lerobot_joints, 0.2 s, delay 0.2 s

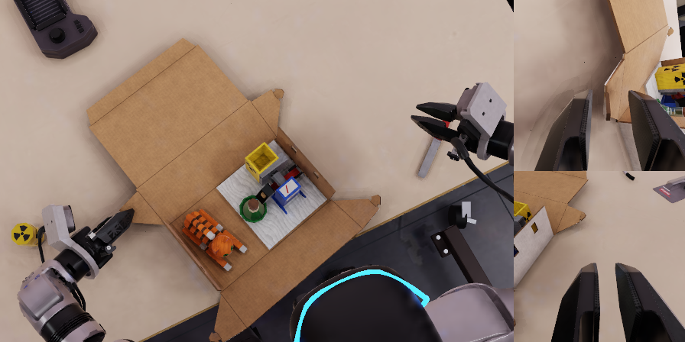R joints 20 -65 -41 -18 56 33 45, 260 -252 151, 73 53 -43, 59 -81 -1, 15. L joints -49 53 -14 52 -45 57 -67, 322 208 33, 42 -77 -47, -18 -58 80, 28. Camera 123 67 918, 20 -9 -98, -41 -91 0
{"right_j1.pos": 19.6, "right_j2.pos": -65.2, "right_j3.pos": -41.3, "right_j4.pos": -18.0, "right_j5.pos": 56.4, "right_j6.pos": 32.9, "right_j7.pos": 45.4, "right_grip.pos": 18, "left_j1.pos": -48.6, "left_j2.pos": 52.5, "left_j3.pos": -14.1, "left_j4.pos": 52.4, "left_j5.pos": -44.7, "left_j6.pos": 57.4, "left_j7.pos": -67.3, "left_grip.pos": 34}

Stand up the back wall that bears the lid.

{"right_j1.pos": 19.6, "right_j2.pos": -65.2, "right_j3.pos": -41.3, "right_j4.pos": -18.0, "right_j5.pos": 56.4, "right_j6.pos": 32.9, "right_j7.pos": 45.4, "right_grip.pos": 20, "left_j1.pos": -47.8, "left_j2.pos": 51.0, "left_j3.pos": -11.8, "left_j4.pos": 48.4, "left_j5.pos": -47.1, "left_j6.pos": 60.0, "left_j7.pos": -62.3, "left_grip.pos": 26}
